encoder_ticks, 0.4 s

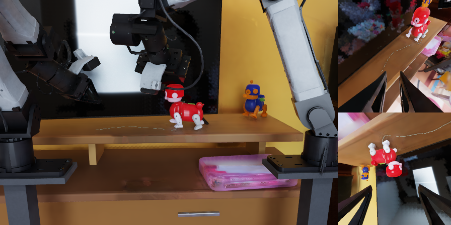R joints 69 111 94 -68 52 -90, 259 0 177, 76 -22 -62, 35 93 9, 97. L joints 0 55 24 -14 35 30, 257 213 112, 57 -58 -58, -70 -71 1, 29. Camera -516 31 232, 98 -5 -21, -5 -100 0
2835,3309,3121,1273,2638,1024,97,2047,2676,2320,1887,2446,2384,29

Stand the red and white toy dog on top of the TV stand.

2844,3322,3126,1267,2643,1045,98,2047,2676,2320,1887,2446,2384,29
